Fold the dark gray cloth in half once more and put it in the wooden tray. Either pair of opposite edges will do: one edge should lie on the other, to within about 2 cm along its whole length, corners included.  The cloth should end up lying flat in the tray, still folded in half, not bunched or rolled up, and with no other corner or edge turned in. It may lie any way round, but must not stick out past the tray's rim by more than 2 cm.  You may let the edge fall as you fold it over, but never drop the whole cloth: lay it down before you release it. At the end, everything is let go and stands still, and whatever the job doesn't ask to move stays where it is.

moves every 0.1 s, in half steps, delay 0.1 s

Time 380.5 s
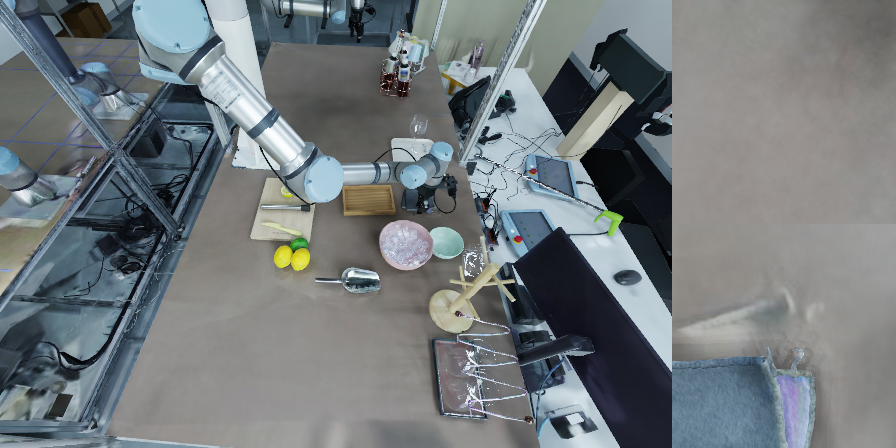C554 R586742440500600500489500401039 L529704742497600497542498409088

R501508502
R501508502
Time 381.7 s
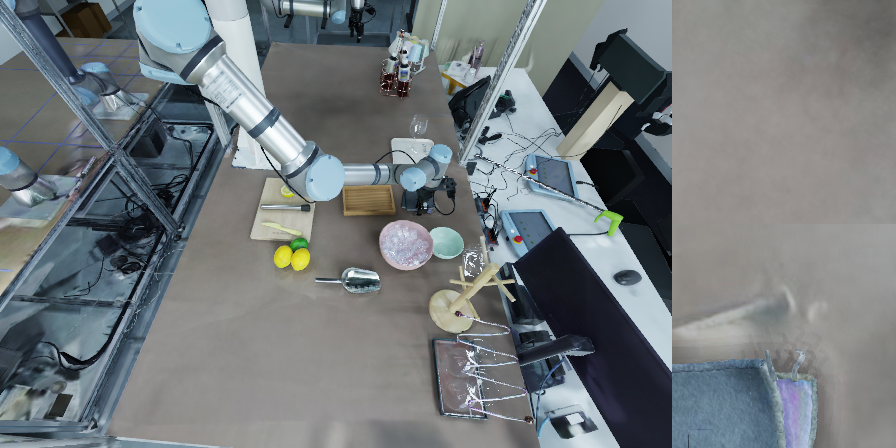C554 R586745440500600500489500401039 L529704742497600497542498409087

R500500500
R500500500
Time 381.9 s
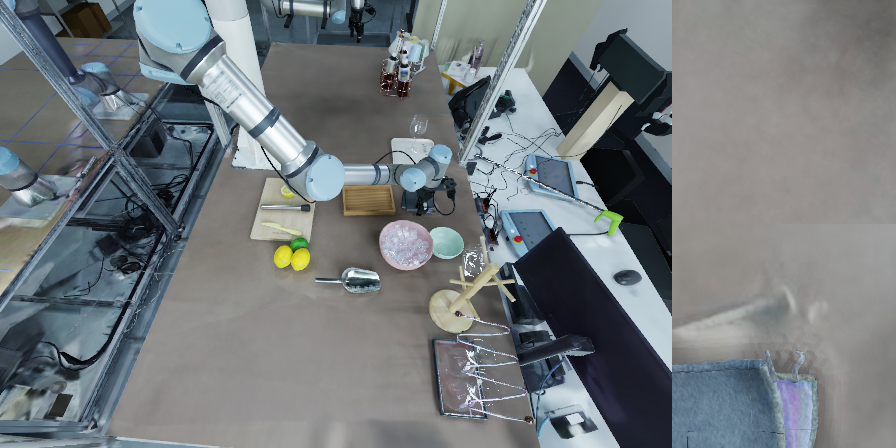C554 R586745440500600500489500401039 L529704742497600497542498409087

hold
hold
R500500500500500500461
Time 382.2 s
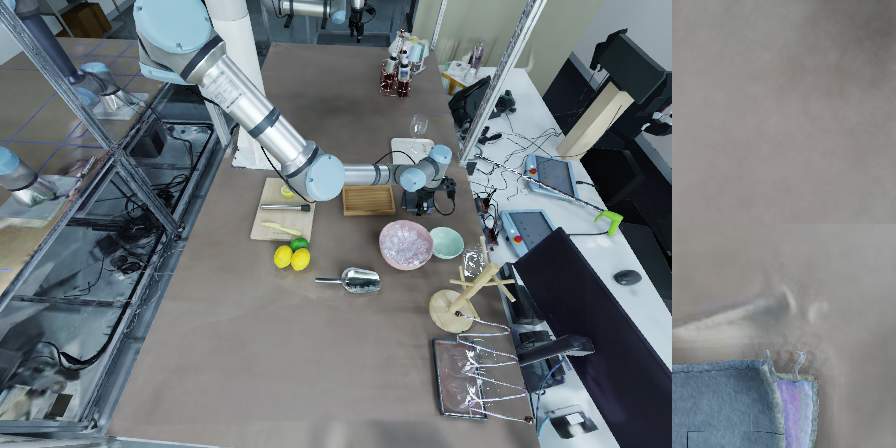C554 R586745440500600500489500401039 L529704742497600497542498409087

R500500500500500500461
R500500500500500500461
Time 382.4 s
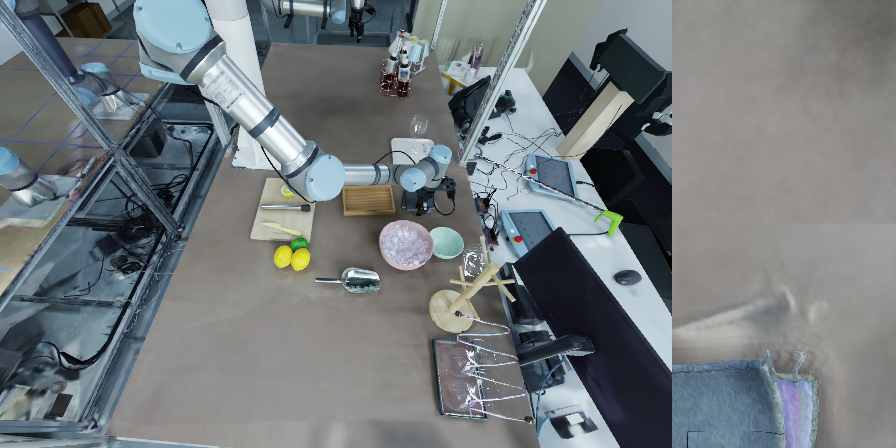C554 R586745440500600500489500401039 L529704742497600497542498409087

hold
R499500498500500500475
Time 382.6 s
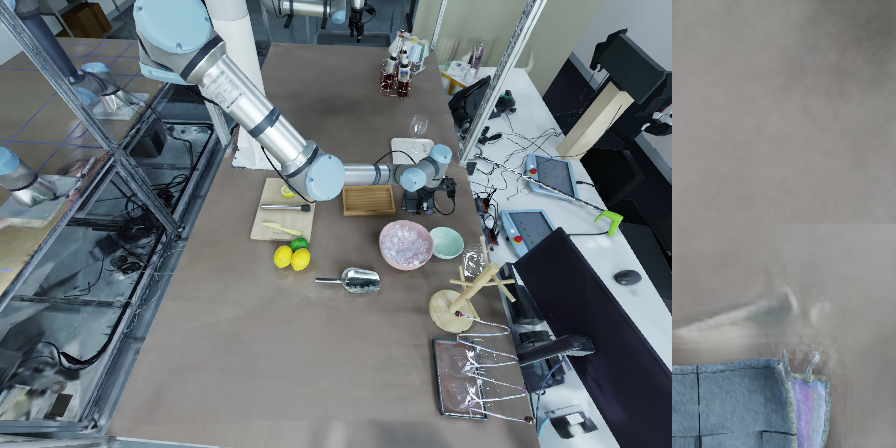C554 R587745440500600500489500401011 L529704742497600497542498409087

R497500499500500500489
R497500499500500500491
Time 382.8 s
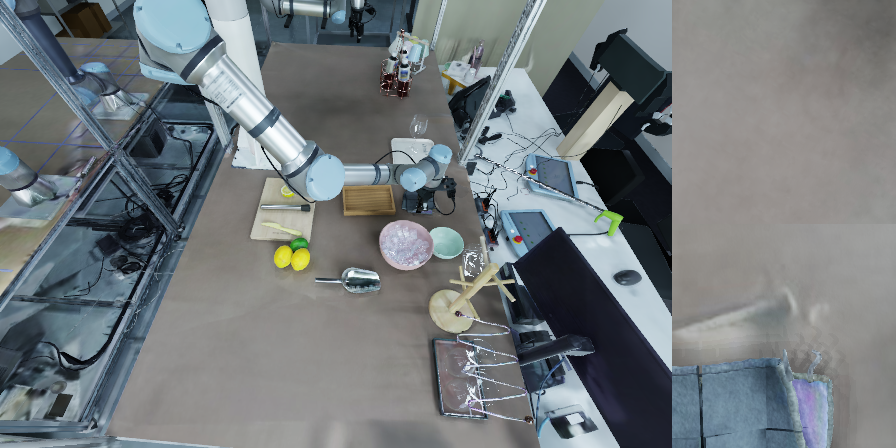C554 R587745440500600500489500401009 L529704742497600497542498409087

R497500499500500500491
R497500499500500500491
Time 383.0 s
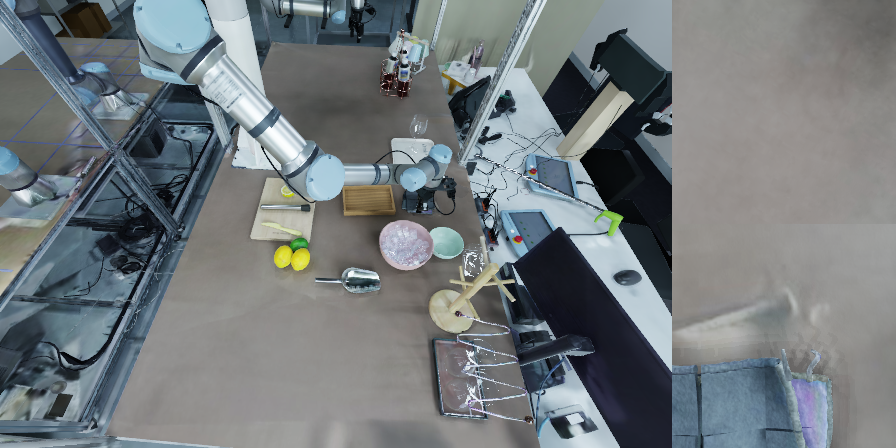C554 R587745441500600500489500401009 L529704742497600497542498409087

hold
hold
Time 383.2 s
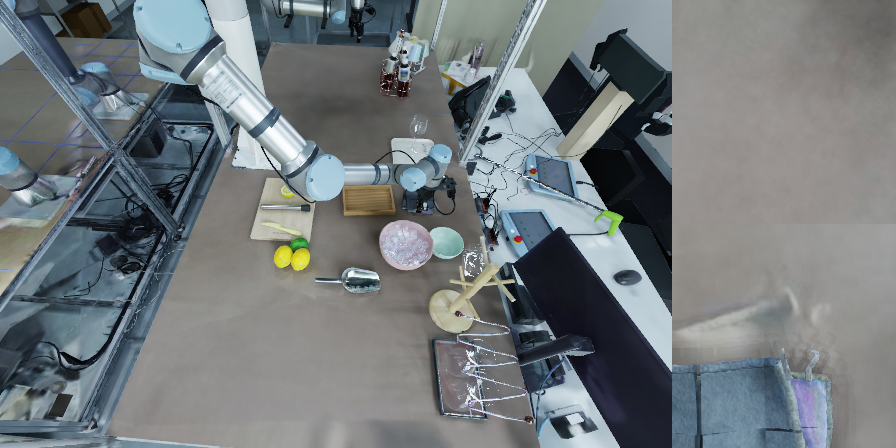C554 R587745441500600500489500401009 L529704742497600497542498409087

hold
hold
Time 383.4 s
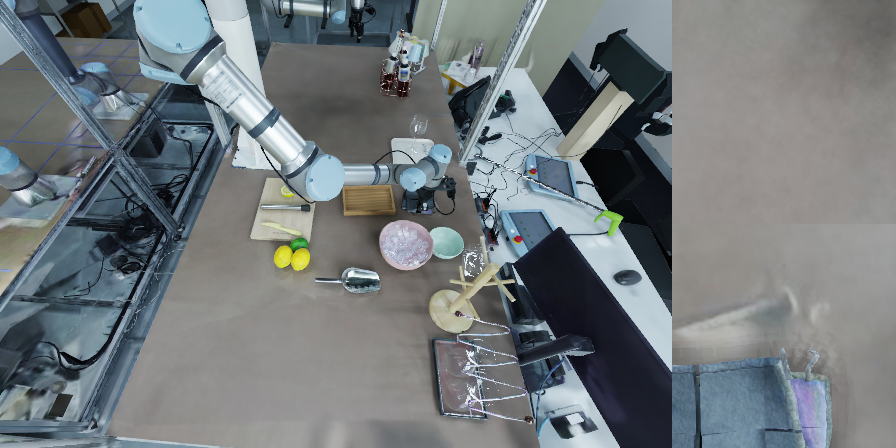C554 R586745440500600500489500401009 L529704742497600497542498409087

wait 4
R503474516
R505446532
R508420548
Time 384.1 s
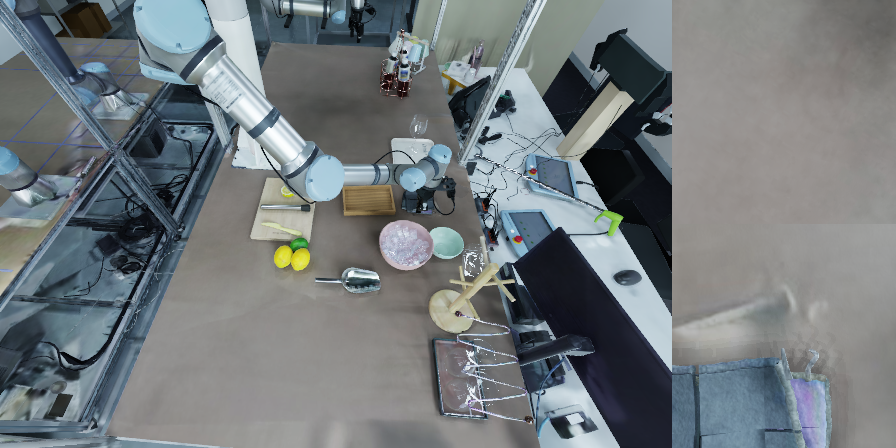C554 R586744441500600500488500401009 L529704742497600497542498409087

R510400560
R510414547
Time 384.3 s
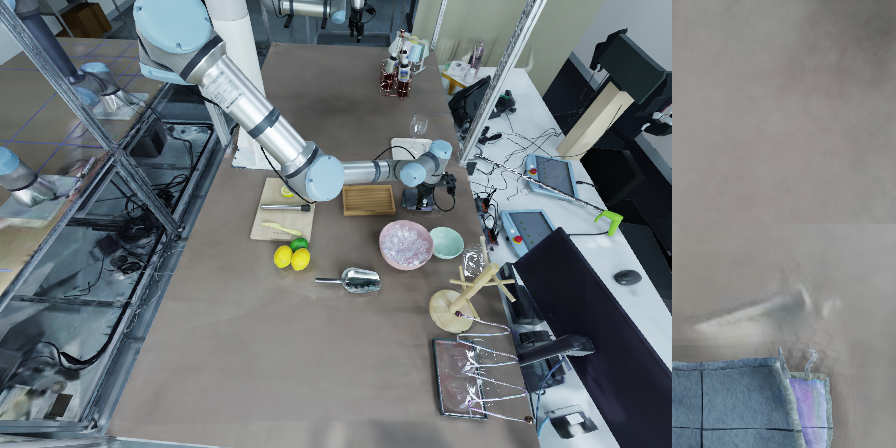C554 R586740444499600499488499401009 L529704742497600497542498409087

R510436537
R508458523
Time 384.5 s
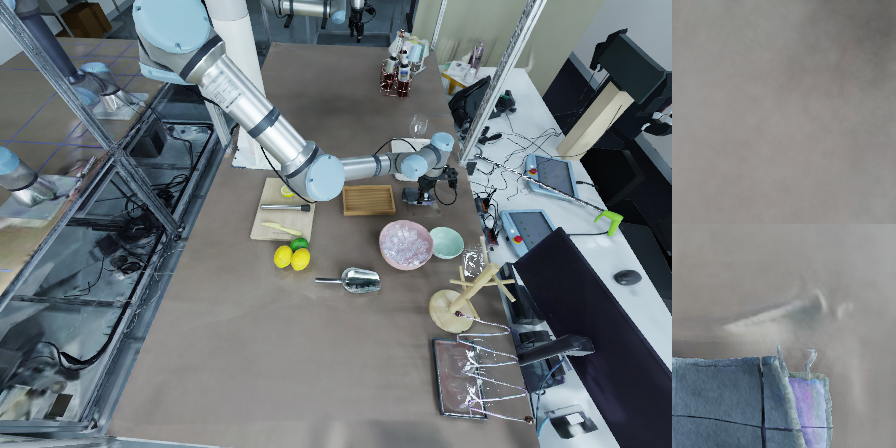C554 R586736446499600499488499401009 L529704742497600497542498409087

R506474513
R507484508
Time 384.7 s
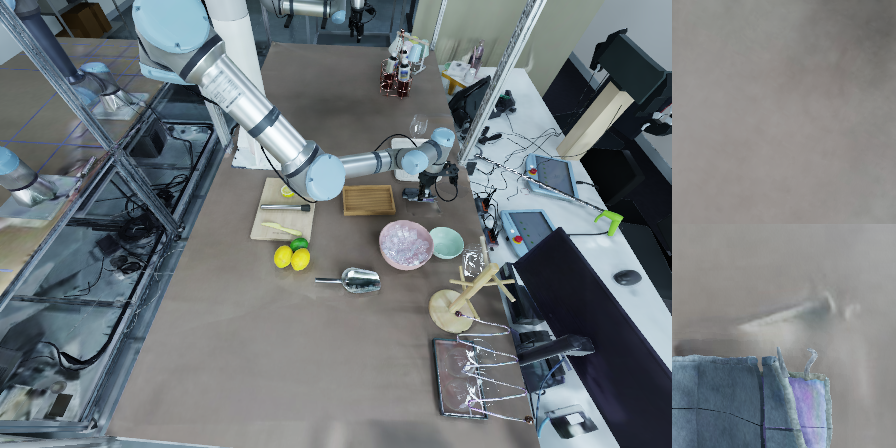C554 R587733448499600499488499401009 L529704742497600497542498409087

R506488504
R506490504
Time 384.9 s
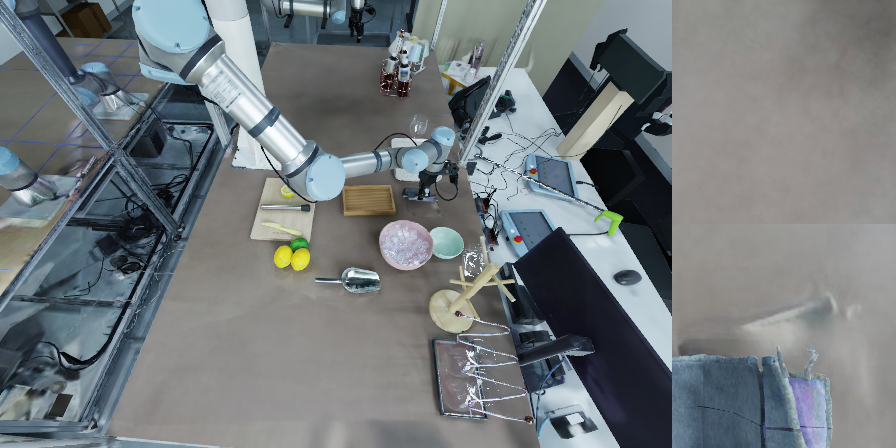C554 R587733448499600499488499401009 L529704742497600497542498409087

R506490504
R508490504
R507492502
R507492502
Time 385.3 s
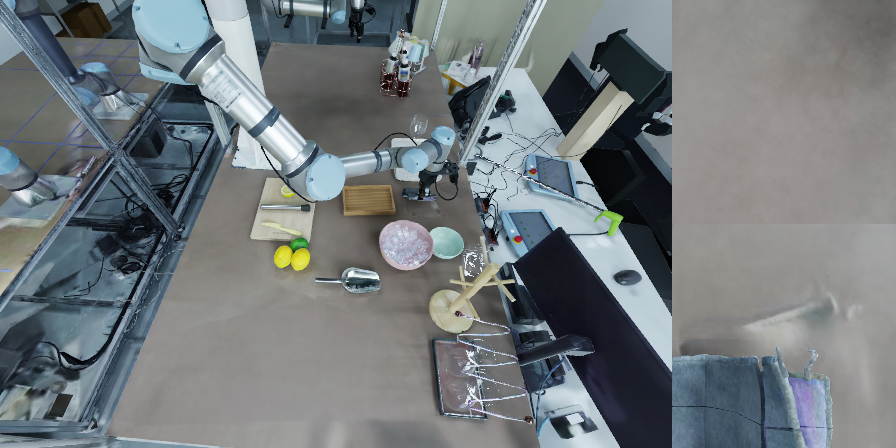C554 R587732448500600500488500401009 L529704742497600497542498409087

R505494502
R504494501
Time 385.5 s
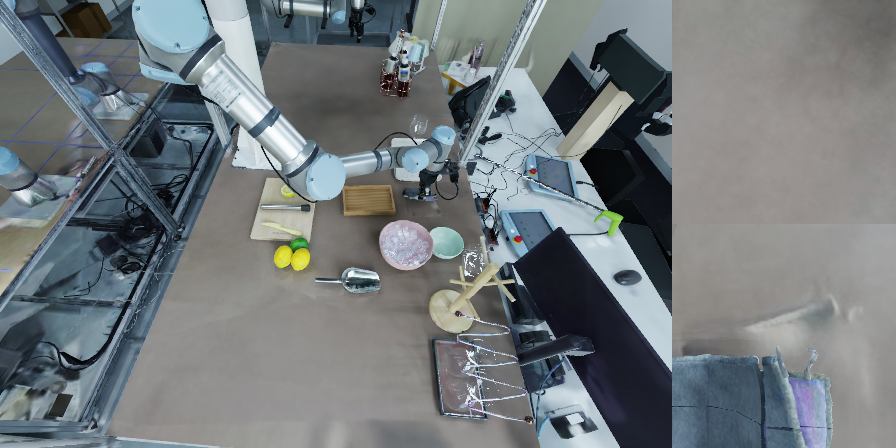C554 R587732448500600500489500401009 L529704742497600497542498409087

R504496501
R503496501
R503496501
R503496501
R503496501
R503496501
R503496501
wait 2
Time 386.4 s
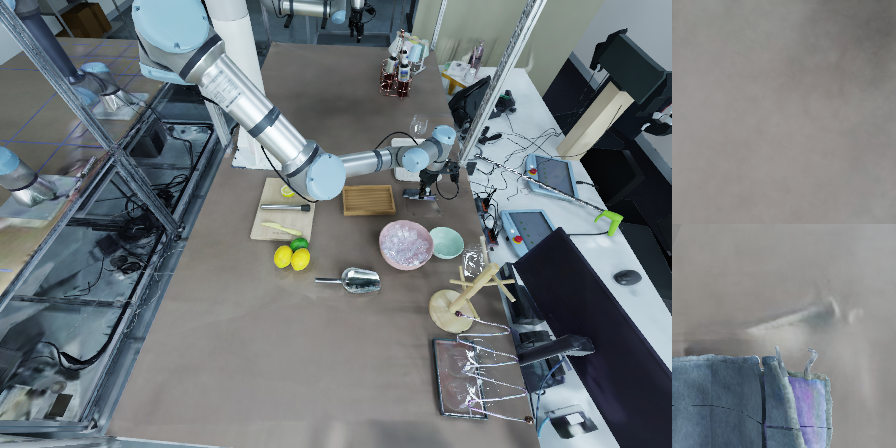C554 R587731449500600500489500401009 L529704742497600497542498409087

hold
hold
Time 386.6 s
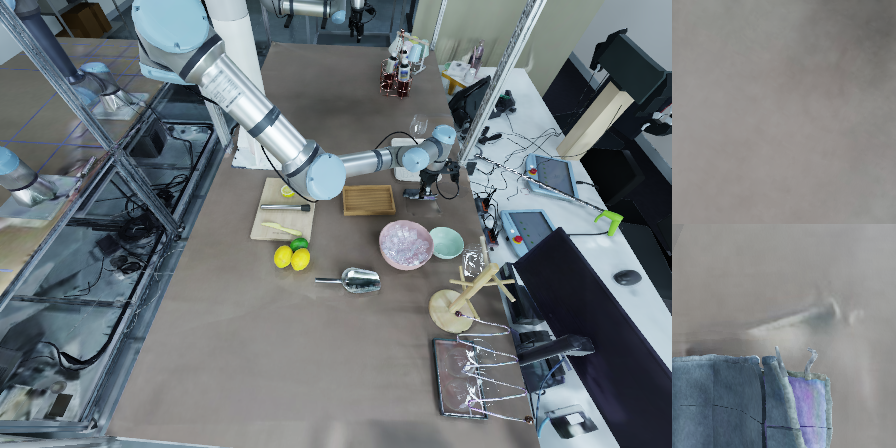C554 R588731449500600500489500401009 L529704742497600497542498409087

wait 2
R500462506
R500424513
R500386519
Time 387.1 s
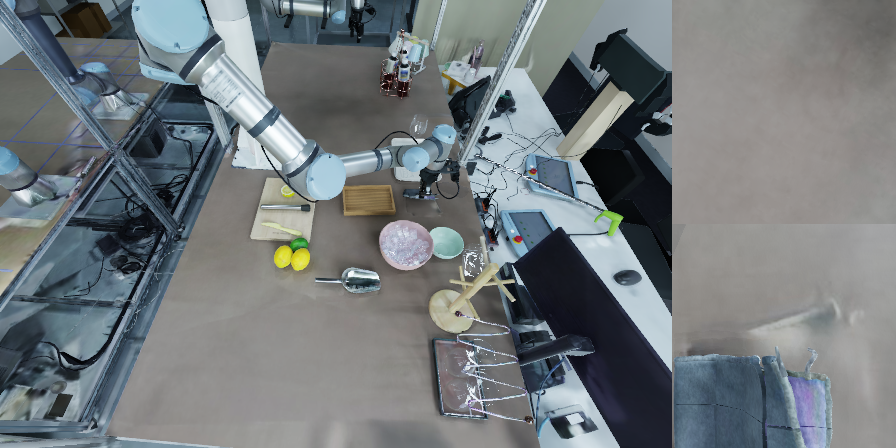C554 R588729449500600500489500401009 L529704742497600497542498409087

R499362522
R476356510
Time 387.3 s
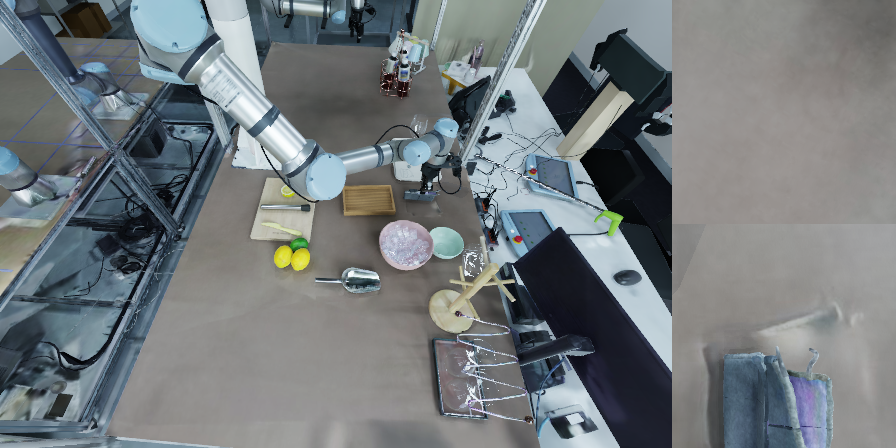C554 R588722451500600500489500401009 L529704742497600497542498409087

R453358499
R456394494
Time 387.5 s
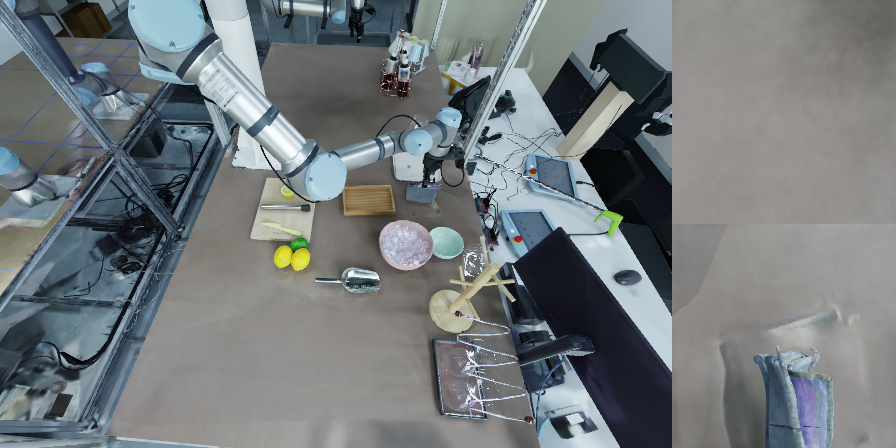C554 R587712452500600500489500401009 L529704742497600497542498409087

R462432488
R475462489
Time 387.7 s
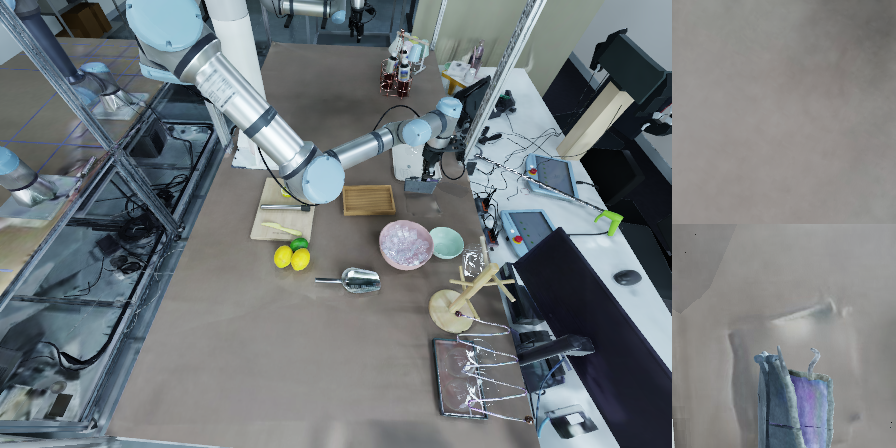C554 R584707451500600500489500401009 L529704742497600497542498409087

R487484492
R494494494
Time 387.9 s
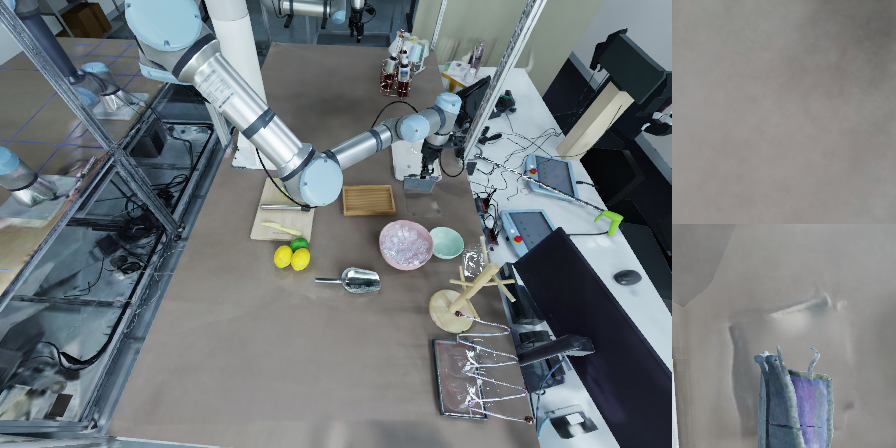C554 R583704451500600500489500401009 L529704742497600497542498409087

R496500495
R496502495
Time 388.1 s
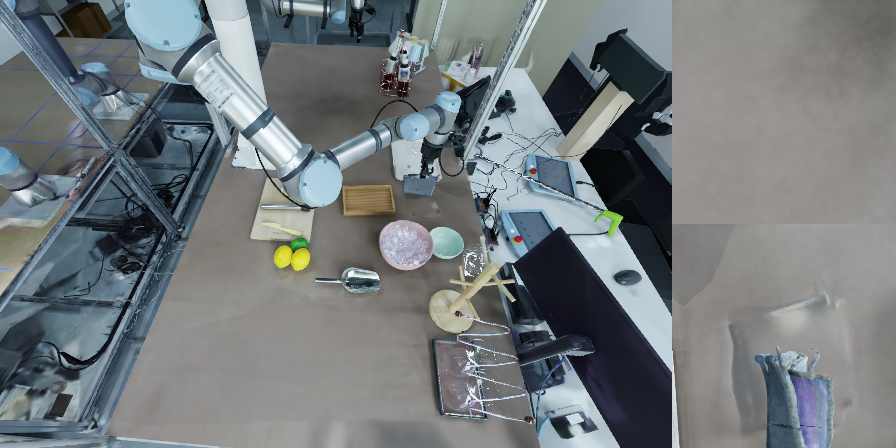C554 R582703451500600500489500401009 L529704742497600497542498409087

R499502496
R499502496
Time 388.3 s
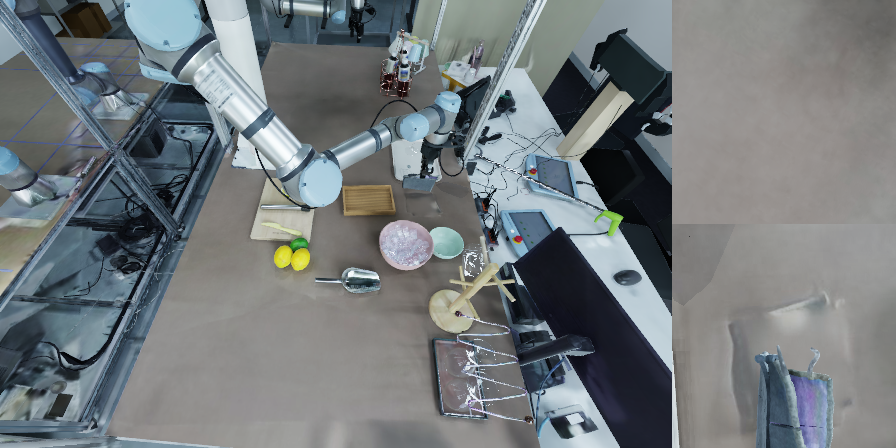C554 R582703451500600500489500401009 L529704742497600497542498409087

R499502496
R499502496
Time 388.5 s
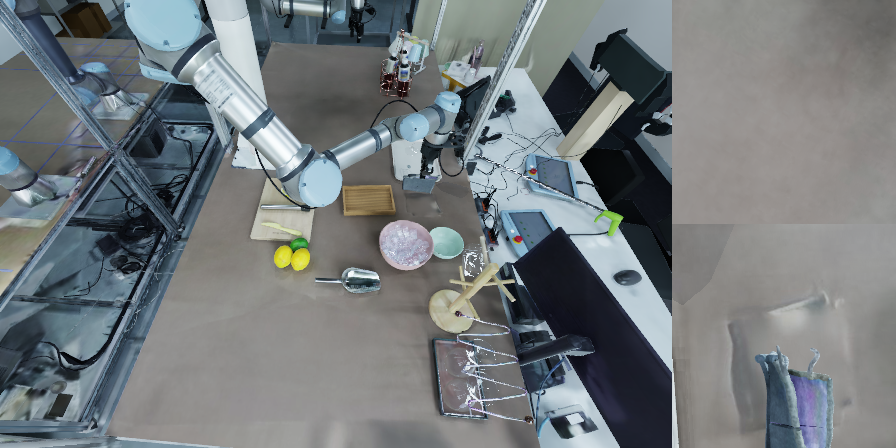C554 R582703451500600500489500401009 L529704742497600497542498409087

hold
hold
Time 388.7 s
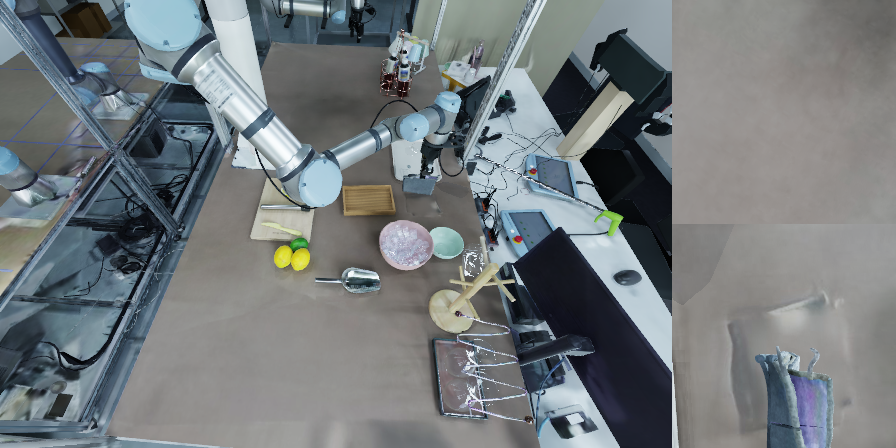C554 R582703451500600500489500401009 L529704742497600497542498409087

hold
hold
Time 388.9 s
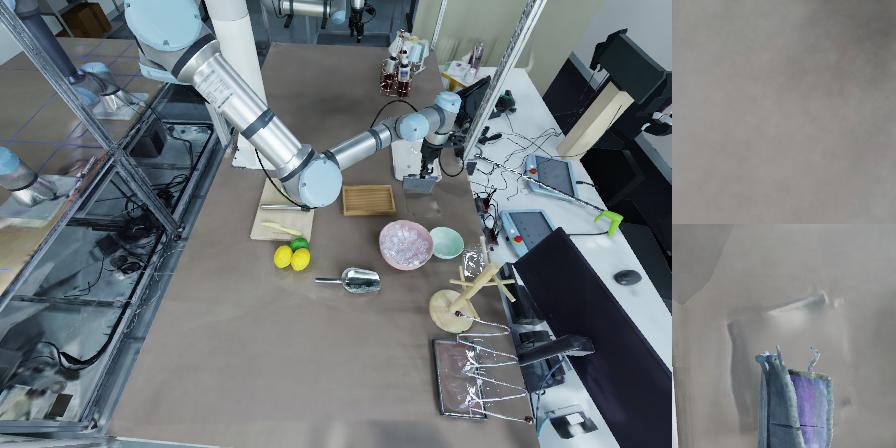C554 R582704451500600500489500401009 L529704742497600497542498409087

hold
hold
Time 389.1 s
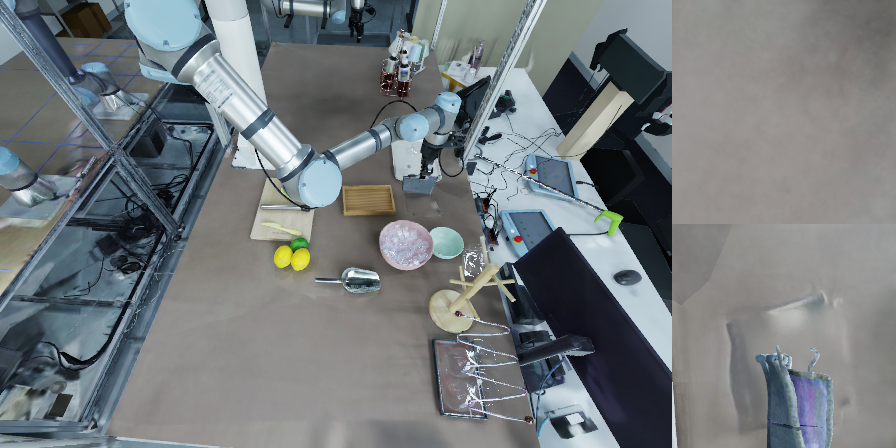C554 R582704450500600500489500401009 L529704742497600497542498409087

hold
hold
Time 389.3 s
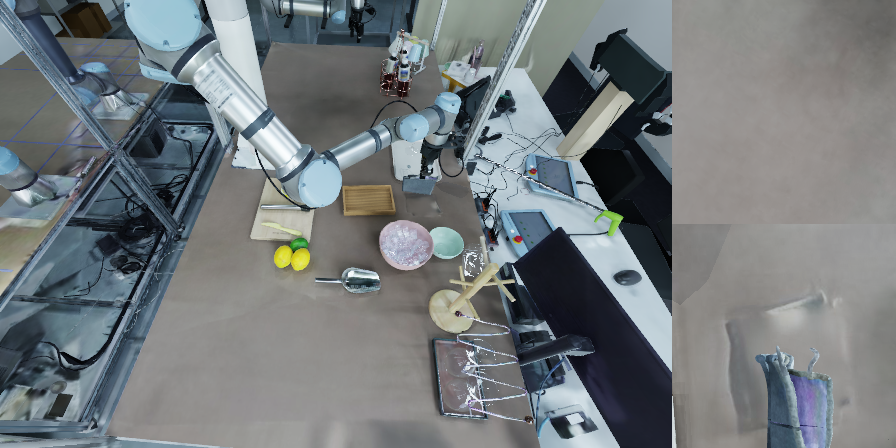C554 R582704450500600500489500401009 L529704742497600497542498409087

hold
R490502497
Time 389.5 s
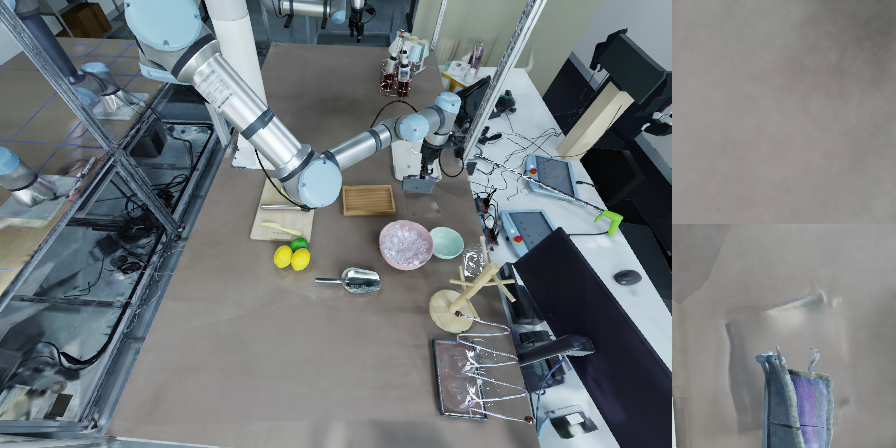C554 R582704450500600500489500401009 L529704742497600497542498409087

R464510487500498500491
R425518473500494500491
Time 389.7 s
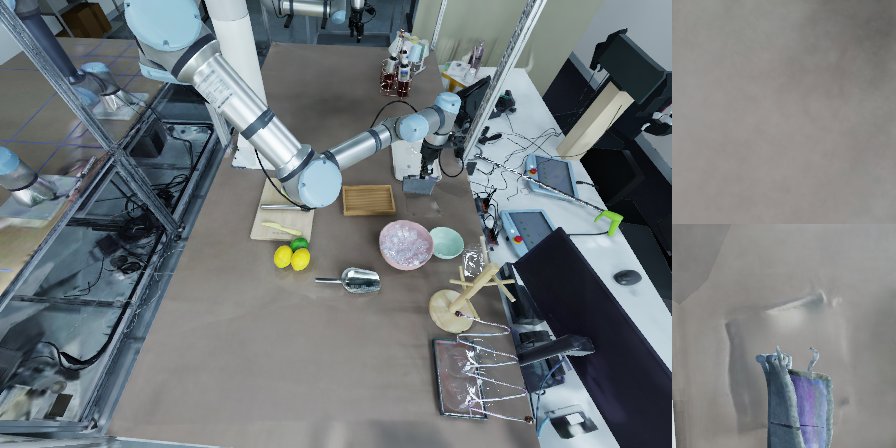C554 R581704450500600500489500401009 L529704742497600497542498409087

R380526458500490500491
R336528446500486500491
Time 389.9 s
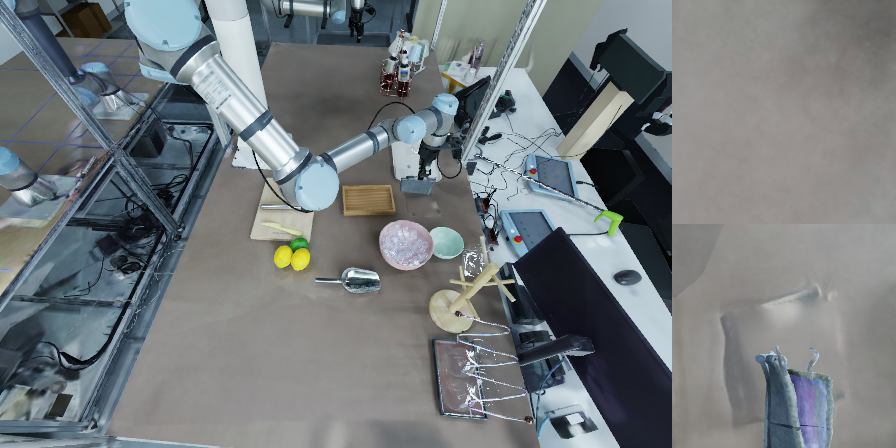C554 R578704448500600500489500401009 L529704742497600497542498409087

R304520438500484500491
R285510434500484500491
